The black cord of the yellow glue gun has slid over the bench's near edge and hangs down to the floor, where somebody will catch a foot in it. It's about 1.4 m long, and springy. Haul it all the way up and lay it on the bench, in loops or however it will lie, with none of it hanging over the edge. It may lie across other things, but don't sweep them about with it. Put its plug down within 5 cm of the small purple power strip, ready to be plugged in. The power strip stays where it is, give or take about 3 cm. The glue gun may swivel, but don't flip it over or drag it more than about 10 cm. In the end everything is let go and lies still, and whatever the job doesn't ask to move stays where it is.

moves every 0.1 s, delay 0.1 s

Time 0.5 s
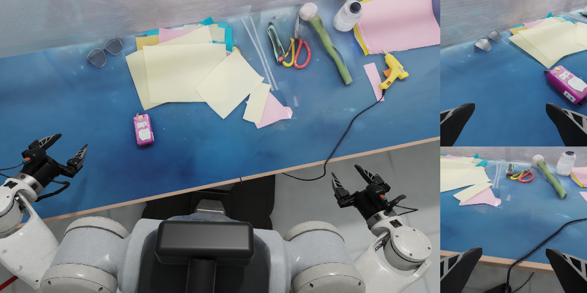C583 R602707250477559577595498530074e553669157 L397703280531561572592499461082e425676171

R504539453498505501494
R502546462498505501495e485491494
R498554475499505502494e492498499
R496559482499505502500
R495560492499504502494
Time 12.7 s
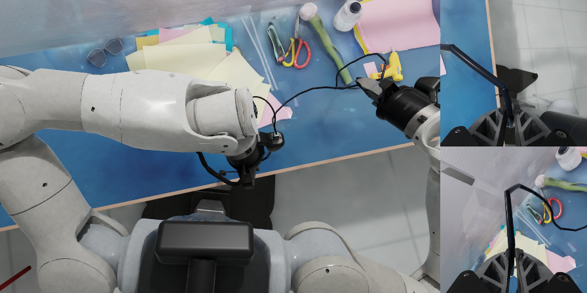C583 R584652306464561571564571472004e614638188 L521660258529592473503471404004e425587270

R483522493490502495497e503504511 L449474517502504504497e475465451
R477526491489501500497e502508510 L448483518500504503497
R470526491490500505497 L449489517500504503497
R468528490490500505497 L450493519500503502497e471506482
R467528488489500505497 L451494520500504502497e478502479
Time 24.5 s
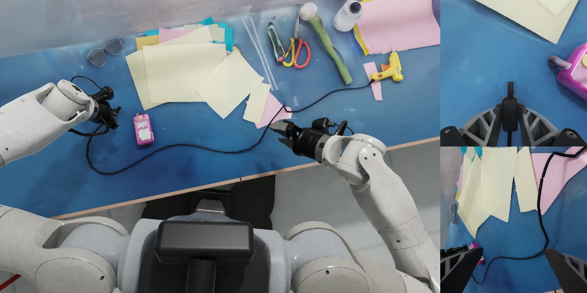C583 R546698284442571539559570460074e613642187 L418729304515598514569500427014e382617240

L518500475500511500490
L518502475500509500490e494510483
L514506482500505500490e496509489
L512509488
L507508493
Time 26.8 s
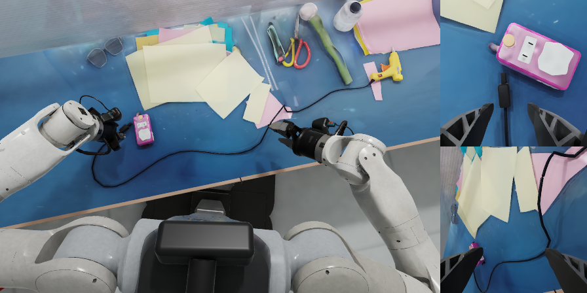C583 R546698284442571539559570460074e613642187 L423719290517598511558500419042e377627220

L482458499502499499506
L478462497501499499509
L477464495500500500506e502499481
L485479498
L494495499
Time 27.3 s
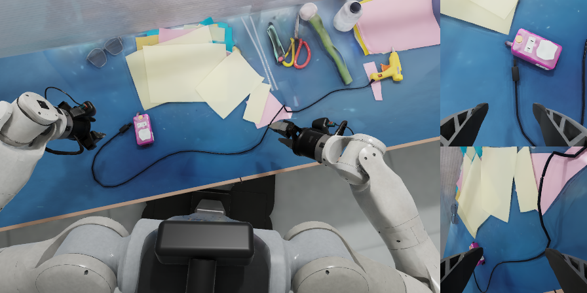C583 R546698284442571539559570460074e613642187 L414701290517598513558501419052e378635207

L498501498
hold
hold
hold
hold
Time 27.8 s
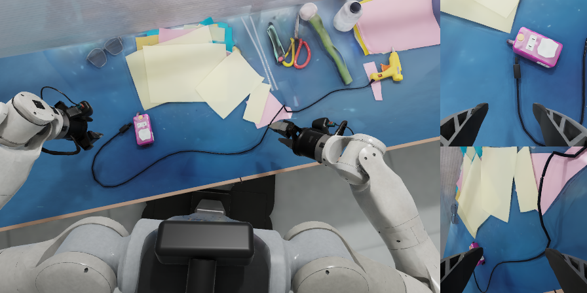C583 R546698284442571539559570460074e613642187 L413701289517598513558500419052e378635207

hold
hold
hold
hold
hold
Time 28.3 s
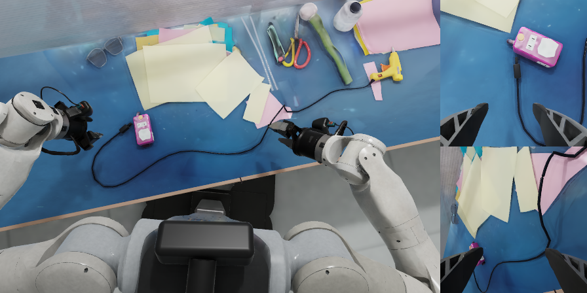C583 R546698284442571539559570460074e613642187 L413701289517598513558500419052e378635206

hold
hold
hold
hold
hold
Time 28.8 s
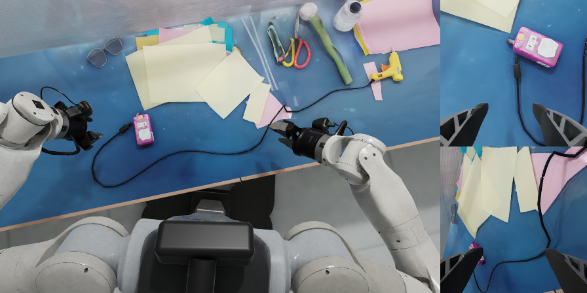C583 R546698284442571539559570460074e613642187 L413701289517598513558500419052e378635206

done
